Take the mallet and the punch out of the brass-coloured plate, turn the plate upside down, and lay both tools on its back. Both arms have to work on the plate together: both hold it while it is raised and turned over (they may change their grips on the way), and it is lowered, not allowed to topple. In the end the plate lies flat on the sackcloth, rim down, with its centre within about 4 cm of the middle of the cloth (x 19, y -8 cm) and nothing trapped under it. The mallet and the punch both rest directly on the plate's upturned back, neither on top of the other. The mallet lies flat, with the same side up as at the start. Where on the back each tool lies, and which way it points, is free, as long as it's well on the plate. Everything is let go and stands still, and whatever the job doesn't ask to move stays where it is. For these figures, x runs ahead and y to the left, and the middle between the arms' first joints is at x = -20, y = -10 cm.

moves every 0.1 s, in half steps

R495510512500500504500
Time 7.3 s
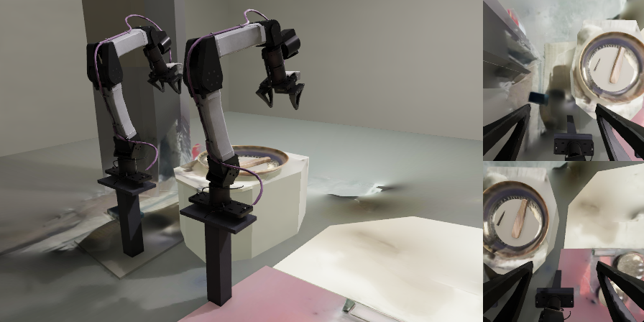C517 R537538525525590535581500441090 L428533605527587542582502443090

R488522521500500506500
R479540538497500512494
R472556552495500516494
R471558560495502518500
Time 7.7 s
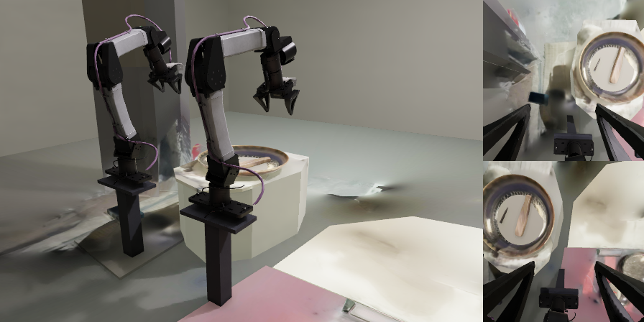C517 R533545531519592533582503443085 L428533605527587542582502443090

R473560562495506516500
R475558562495508516500
R473558562495508514500
R482544545495508512500
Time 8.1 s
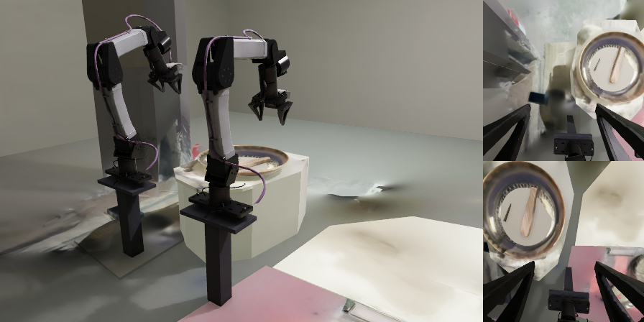C517 R528553540512595530582508443085 L428533605527587542582502443090

R480544545495510510494
R478546548493512509494
R469558558491510511500
R476550544491510509500
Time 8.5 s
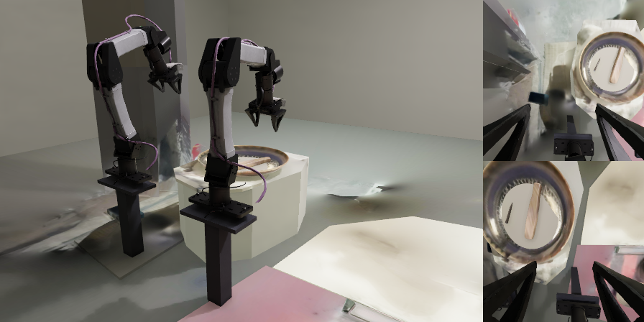C517 R524562549507596526580510441079 L428533605527587542582502443090

R479550542491512509500
R478548544491514507500
R472556554489514509500
R478544544489512507500
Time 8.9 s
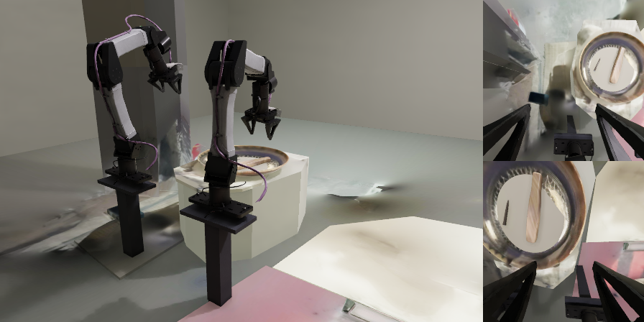C517 R519571556502598519577510437079 L428533605527587542582502443090

R480540547492514505495
R482534555494514504495
R475542564492514503500
R480536549492512503500
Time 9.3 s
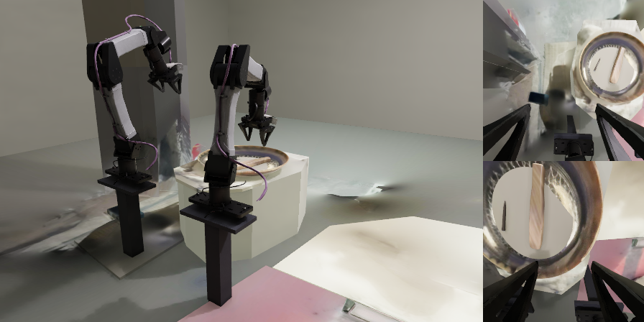C517 R515579564500599514574510433075 L428533605527587542582502443090

R480538547490514503500
R480538549490518501500
R473546558488518501500
R477540542488514501500
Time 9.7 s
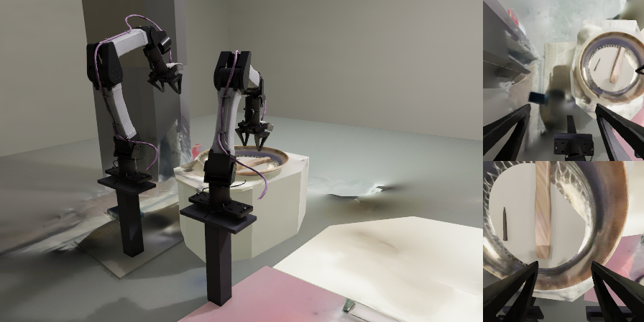C517 R512586573499600510569508428075 L428533605527587542582502443090

R479538534488514501494
R485530533490516499494
R485528533488514499500
R482530525486512501500
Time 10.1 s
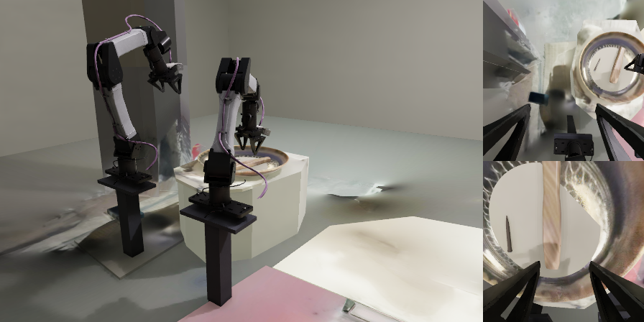C517 R509592581499600508565506424069 L428533605527587542582502443090

R483526513486510501500
R488520503486510499500
R490516499488508499500
R490514501488506499500
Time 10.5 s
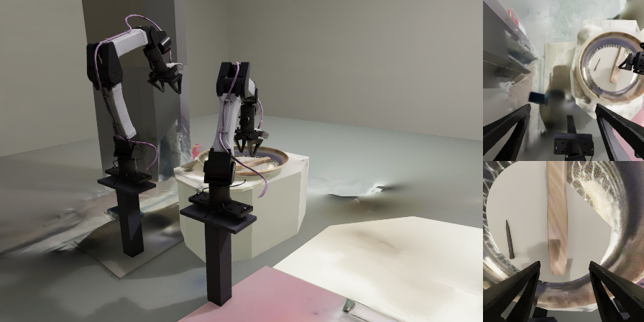C517 R507595583499600505562505422069 L428533605527587542582502443090

R492514499488506499500
R492514499488506499500
R490514497488504499500
R492512495488504499500
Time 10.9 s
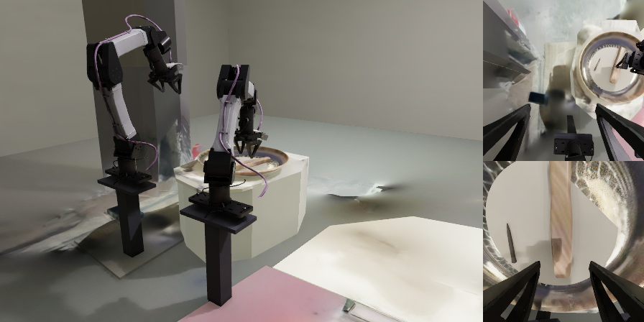C517 R506597586499600504560504420069 L428533605527587542582502443090

R495508492490502499500
R495506488490502499500
R497504486490500499500
R497504486490500499500
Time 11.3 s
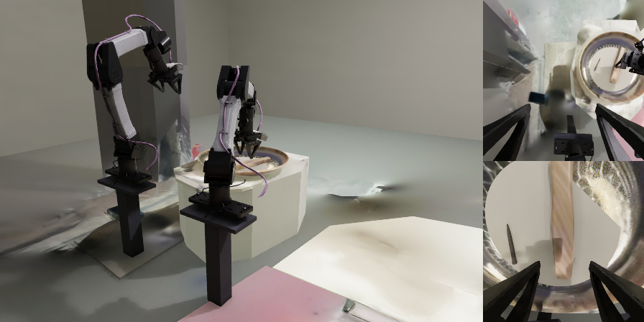C517 R506597586499600503559503420069 L428533605527587542582502443090

R497504486490500499500
R497504490492500497500
R497502492
R498502496
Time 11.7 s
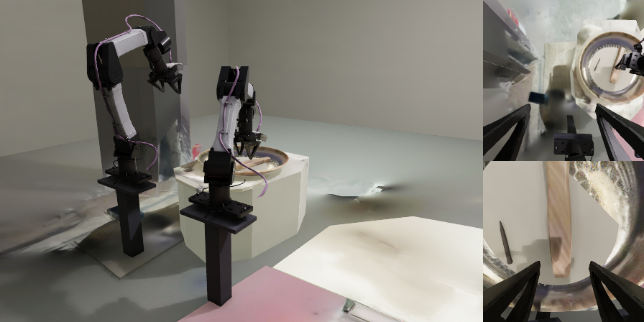C517 R506598585499600500560500420069 L428533605527587542582502443090

hold
hold
hold
R504508506
R507516511
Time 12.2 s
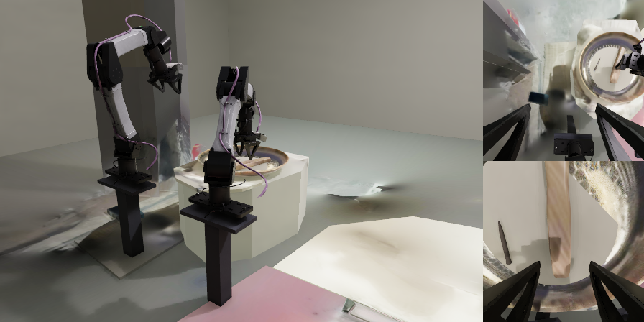C517 R506598585500600499560499420069 L428533605527587542582502443090

R509540515
R511558517502498500500
R509558517
R507552513
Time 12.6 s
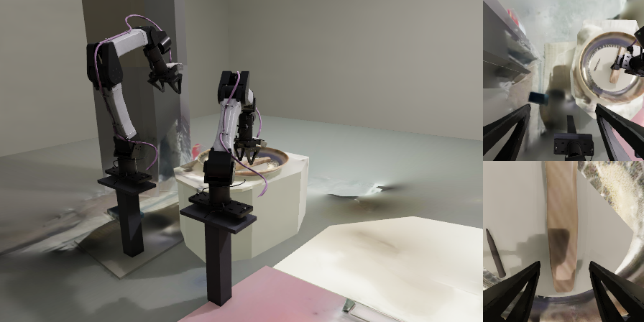C517 R506605586500600498560499420069 L428533605527587542582502443090

R504536504
R504522502
R502514500
R502512500
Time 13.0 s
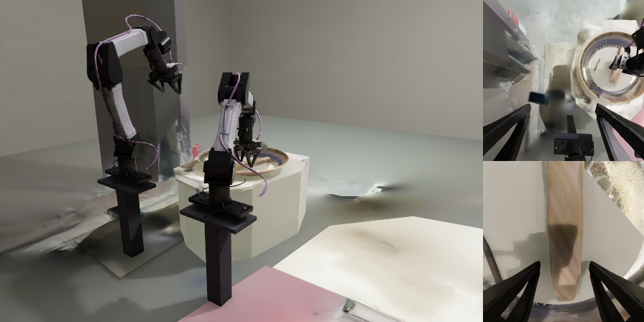C517 R506608587500600500560500420069 L428533605527587542582502443090

R502512496500498502460
R502512496500498502460
R500512496498498502460
R500510498500498502462
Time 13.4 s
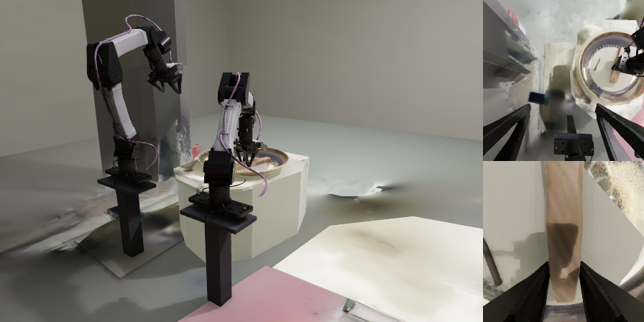C517 R506608587500600500560500420040 L428533605527587542582502443090

R500510498500498502462
R500510496500498502462
R500494494
R500480496
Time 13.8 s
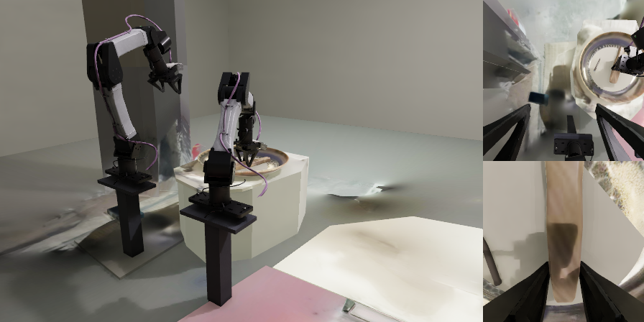C517 R506608587500600500561500421040 L428533605527587542582502443090

R500442496
R500406498
R500392500
R502394504
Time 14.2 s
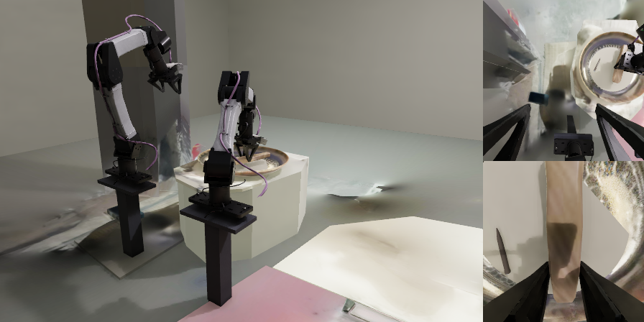C517 R506601588500600499562499421040 L428533605527587542582502443090

R500422496
R499442490
R498452494
R500452500
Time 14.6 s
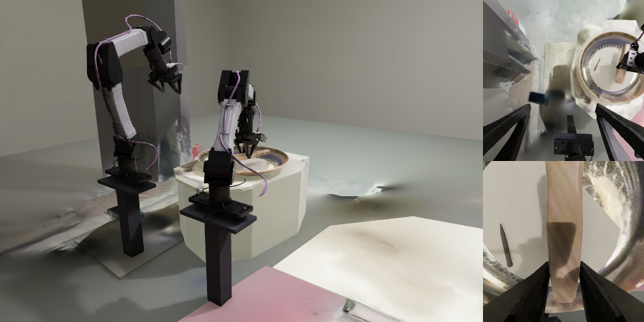C517 R506599587499600496562497421040 L428533605527587542582502443090

R502452504506502500490
R502452504508502501490
R502456506508502501490
R502466504508502501490
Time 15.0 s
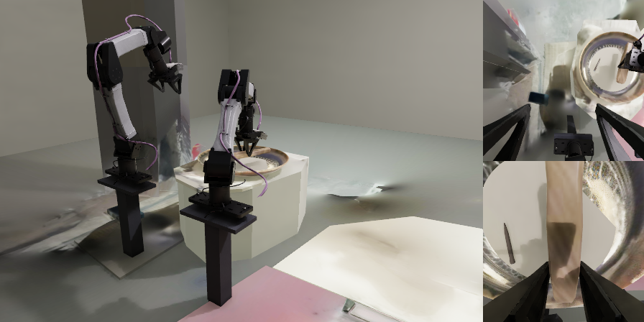C517 R506596586499600497561498421040 L428533605527587542582502443090

R500472504506502498490
R500482506
R500492504
hold
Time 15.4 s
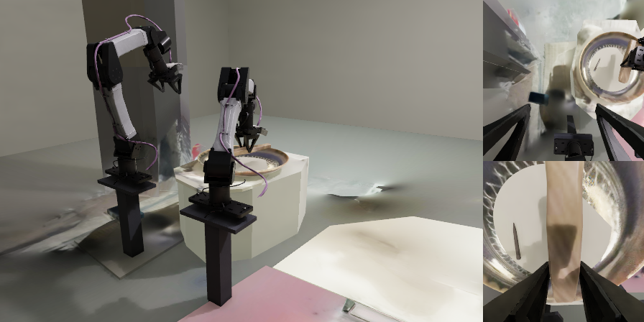C517 R507592587500600499561500421040 L428533605527587542582502443090

R498504500
R498504500
R498504500
R498504502
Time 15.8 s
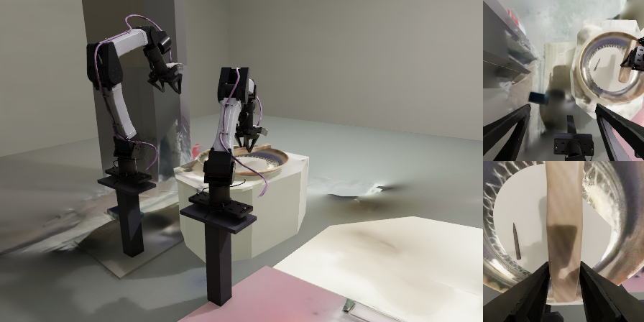C517 R507592587500600499561500421040 L428533605527587542582502443090

R498504500
hold
R500504500
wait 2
R493504485500506500490
R484504473500512500490
R472500448500524500490
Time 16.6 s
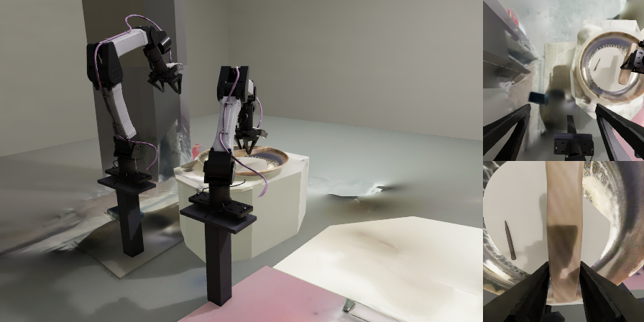C517 R506594583499600497557498418040 L428533605527587542582502443090

R465492441502532500490
R458490443504534500490
R456492446506536498490
R456498444506538498490
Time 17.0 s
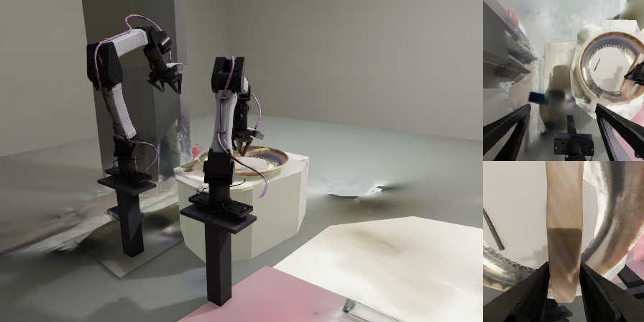C517 R499592571499600498544498410040 L428533605527587542582502443090

R455502436504540498490
R455502434504540498490
R457500434504540500490
R457502434502540500490
